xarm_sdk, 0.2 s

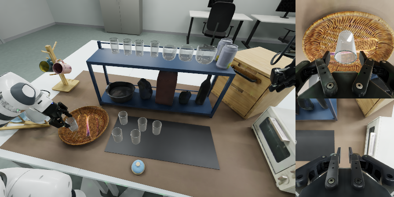R 438 -373 404, 26 2 -97, 5 -100 0, 22. L 336 540 86, 16 -37 -92, 91 41 0, 69. Camera -36 26 700, 72 13 -68, 19 -98 2
right.set_servo_cartesian([438.1, -372.8, 404.2, -179.8, -15.0, 2.8])
right.set_gripper_position(209)
left.set_servo_cartesian([335.7, 540.2, 85.8, -179.8, 23.6, 114.4])
left.set_gripper_position(673)

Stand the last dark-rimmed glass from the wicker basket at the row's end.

right.set_servo_cartesian([438.2, -372.8, 404.2, -179.8, -15.0, 2.8])
right.set_gripper_position(211)
left.set_servo_cartesian([341.6, 536.3, 76.9, -180.0, 25.3, 114.4])
left.set_gripper_position(670)
